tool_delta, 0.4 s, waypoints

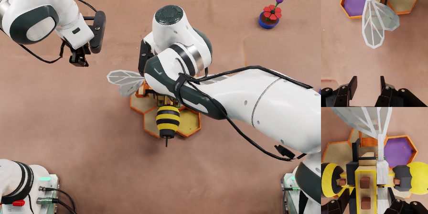R 21 852 429, 1 100 1, 6 -1 100, 70. L -262 753 465, 0 100 0, -8 0 -100, 45. Camera 1042, -1 93 36, 100 2 0

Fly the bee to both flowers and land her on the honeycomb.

R500497498500500500501 L500500500500500500501
